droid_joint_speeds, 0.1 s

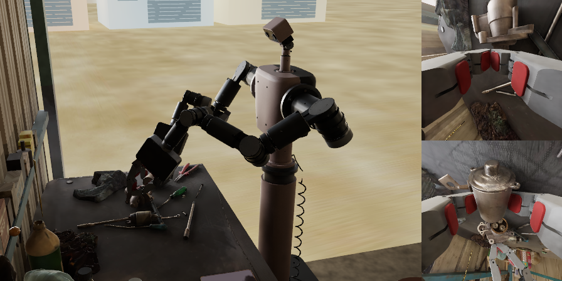R joints -57 91 -148 99 13 -83 5, 554 -101 23, 47 37 -80, -80 56 -20, 45. L joints -146 -99 141 -63 -30 70 76, 647 88 77, 46 -39 -80, -61 52 -60, 11. Torso joints 30. Base. Camera 743 1662 856, -24 -91 -34, -97 25 0

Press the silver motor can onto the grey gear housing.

[-0.10, 0.12, 0.13, 0.08, -0.11, -0.11, -0.10, 0.53, 0.00, 0.00, 0.00, 0.00, 0.00, 0.00, 0.00, 0.90, 0.000, 0.000, 0.000, 0.00]
